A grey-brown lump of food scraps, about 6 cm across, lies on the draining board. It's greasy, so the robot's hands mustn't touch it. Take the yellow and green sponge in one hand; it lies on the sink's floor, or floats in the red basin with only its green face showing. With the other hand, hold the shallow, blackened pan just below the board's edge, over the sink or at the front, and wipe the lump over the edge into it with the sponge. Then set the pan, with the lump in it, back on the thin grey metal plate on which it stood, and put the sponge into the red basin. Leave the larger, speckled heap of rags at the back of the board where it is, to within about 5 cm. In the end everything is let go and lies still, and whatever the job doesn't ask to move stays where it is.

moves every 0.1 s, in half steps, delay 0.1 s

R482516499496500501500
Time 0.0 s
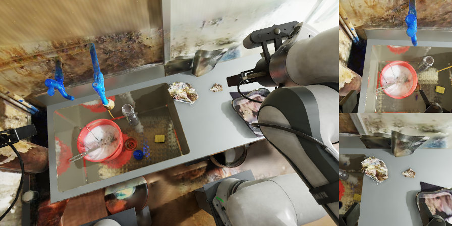C569 R557621327487589544595499530089e588570181 L400618281486588546595498531089e463570144

R464532495491500504500
R428564492484500507500
R406582492480502508500
R392596490478502510500
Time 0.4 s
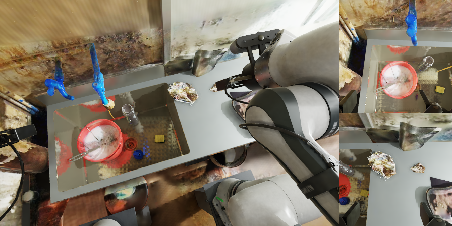C569 R548630326484592536595505529089e588565186 L400618281486588546595498531089e463570144

R392592492478502510500
R396592492477502512500
R396596492478502510500
R400602493478502508500
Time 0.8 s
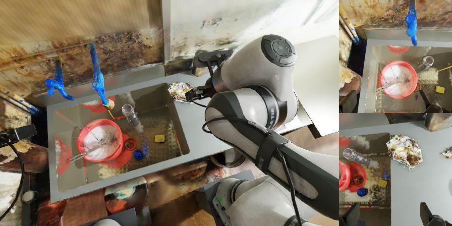C569 R524653323477596518595518526089e585551209 L400618281486588546595498531089e463570144

R404604492480502506500
R410610493483504505500
R416616494483504503500
R423624496486504499500
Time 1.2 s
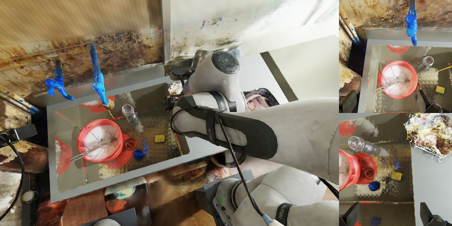C569 R508673320475597507595523521089e574544233 L400618281486588546595498531089e463570144

R429628497489504496500
R440632497491504494500
R446634496493504493500
R453638499496506489500
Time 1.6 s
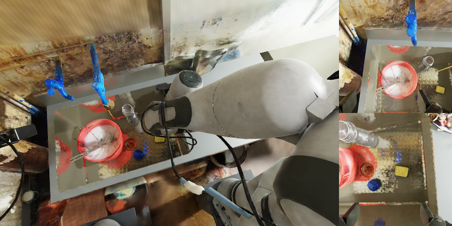C569 R495700318479598499596520517089e549548258 L400618281486588546595498531089e463570144

R460640498498506487500
R470640498501506484500
R476640499501506484500
R482632499501506482500
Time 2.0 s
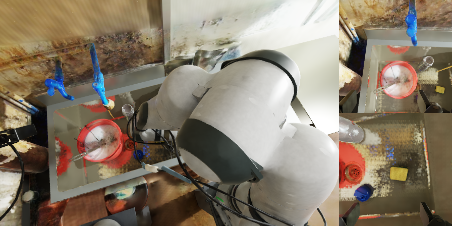C569 R488733317491600498599509512089e522568275 L400618281486588546595498531089e463570144

R482624501503504484500
R487588504502504488500
R489560502501502492500
R495520505
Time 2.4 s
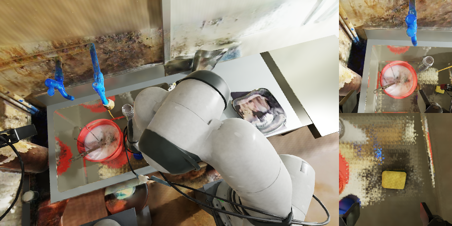C569 R486752316500600500600500509089e509584278 L400618281486588546595498531089e463570144

R498504502
hold
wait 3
R500518502
R499536504500502500500
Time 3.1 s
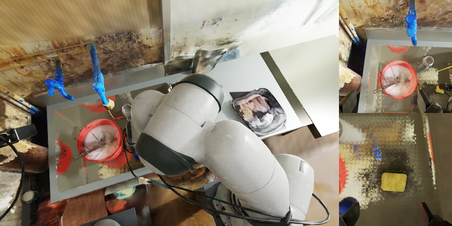C569 R486754316501600500600499509089e507589279 L400618281486588546595498531089e463570144

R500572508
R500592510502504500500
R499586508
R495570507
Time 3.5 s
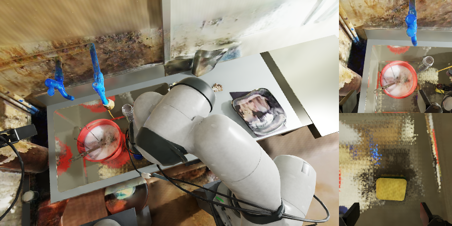C569 R487768317501600500600499507089e505599284 L400618281486588546595498531089e463570144

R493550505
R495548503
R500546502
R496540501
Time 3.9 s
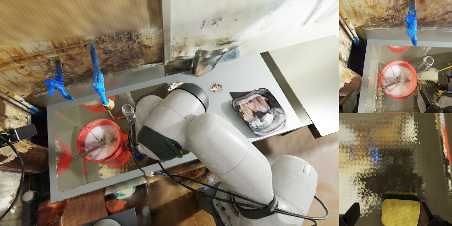C569 R486778318501600500600499507089e504609287 L400618281486588546595498531089e463570144

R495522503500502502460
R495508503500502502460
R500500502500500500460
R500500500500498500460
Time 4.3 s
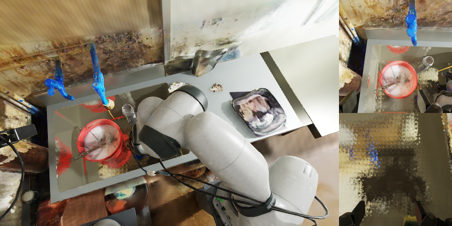C569 R486782318501600500600499506072e505614289 L400618281486588546595498531089e463570144

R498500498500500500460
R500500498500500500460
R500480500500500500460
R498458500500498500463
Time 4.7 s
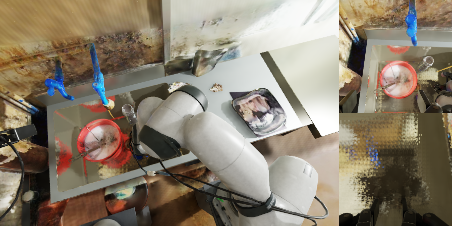C569 R486782318501600500600499507032e505612288 L400618281486588546595498531089e463570144

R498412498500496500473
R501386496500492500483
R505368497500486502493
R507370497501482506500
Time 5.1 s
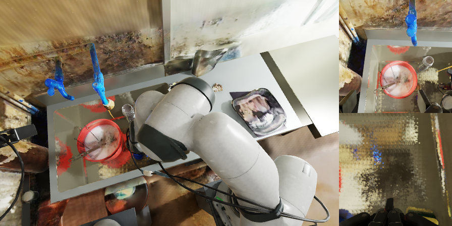C569 R485764319500600500599500511000e507597285 L400618281486588546595498531089e463570144

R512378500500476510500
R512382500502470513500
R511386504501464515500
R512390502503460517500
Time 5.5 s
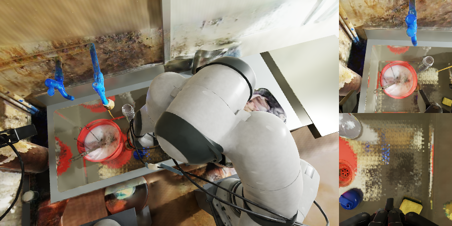C569 R486735320491600501594508534000e523572281 L400618281486588546595498531089e463570144

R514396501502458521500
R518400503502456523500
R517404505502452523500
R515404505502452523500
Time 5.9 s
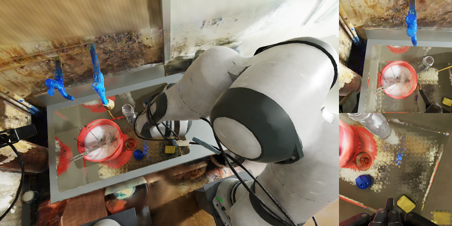C569 R489717320478598498579519559000e541558278 L400618281486588546595498531089e463570144

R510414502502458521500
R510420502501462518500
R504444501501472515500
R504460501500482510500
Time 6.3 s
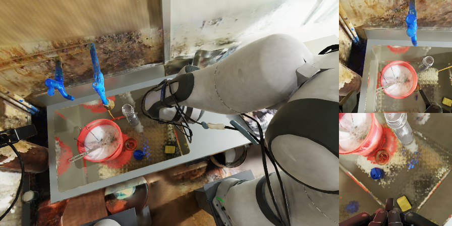C569 R492700322467594491555526579000e554549269 L400618281486588546595498531089e463570144

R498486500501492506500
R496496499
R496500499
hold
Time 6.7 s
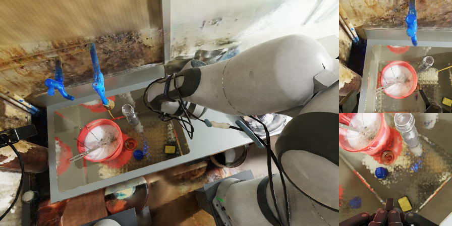C569 R492696321465593489549528582000e556548265 L400618281486588546595498531089e463570144

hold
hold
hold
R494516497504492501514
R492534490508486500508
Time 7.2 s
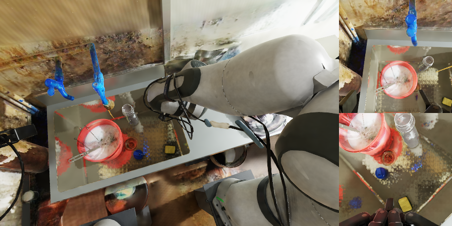C569 R492697321465593490547527584003e555549267 L400618281486588546595498531089e463570144

R486568479512476500523
R483590472518466501514
R483608470517464497532
R489612473516464493522
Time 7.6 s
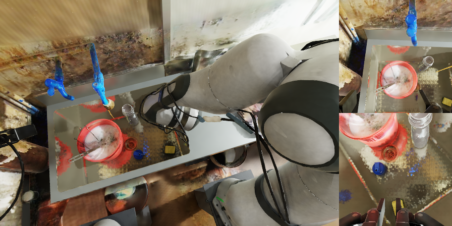C569 R490711316467594492530519593024e552555278 L400618281486588546595498531089e463570144

R493614474510466488528
R503614476507470483518
R512614480501476476523
R516610483499480471517
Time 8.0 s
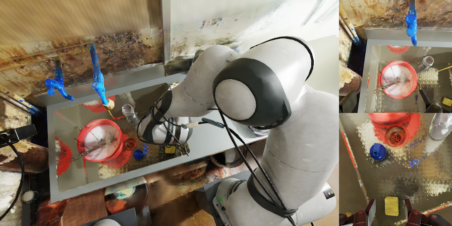C569 R490734309478597490509512599053e540570292 L400618281486588546595498531089e463570144

R521604484495484464513
R527604485491488462505
R530594491489492461507
R529586495491496464500
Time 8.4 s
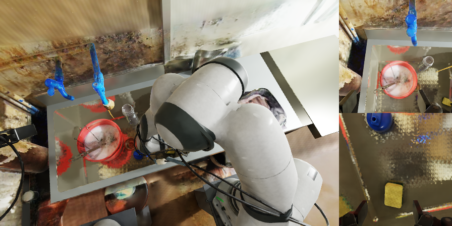C569 R495755304503599484501516599071e516584287 L400618281486588546595498531089e463570144

R527560499493498472500
R516540501496498481500
R506514503498498491500
R503504505
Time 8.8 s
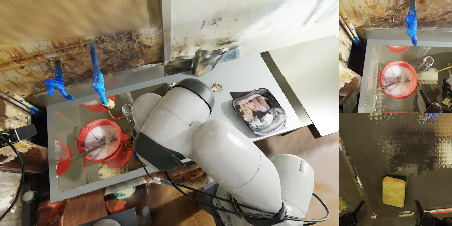C569 R499767303521596479502521598073e504596281 L400618281486588546595498531089e463570144

R499500504
hold
hold
R505522497500502500500
R507546493
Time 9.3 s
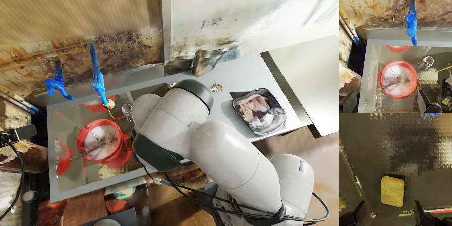C569 R499767303521596479502521598073e504598281 L400618281486588546595498531089e463570144

R510562492500504500500
R507560493
R503544493
R503538493
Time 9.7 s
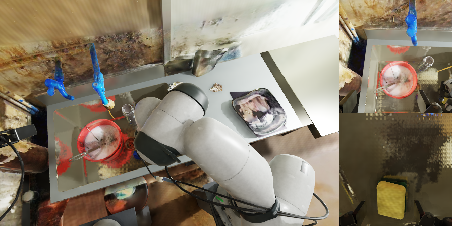C569 R501779301521595479504521598073e503607284 L400618281486588546595498531089e463570144

R503522496502502500460
R498508502502502500460
R495498503500500502460
R498498502500500500460
